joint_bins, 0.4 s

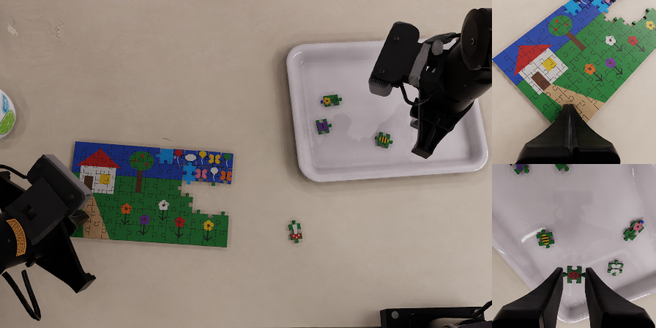R joints 3 107 -54 -1 45 -64, 298 -294 53, 0 -1 -100, 92 -40 1, 23. L joints -50 84 -8 0 -14 0, 150 136 15, 34 -41 -85, -74 -67 3, 0. Camera -6 4 836, 28 -9 -96, 2 -100 9

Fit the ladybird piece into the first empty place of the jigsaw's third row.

160 124 134 131 127 183 42 127 128 128 126 128 129 0
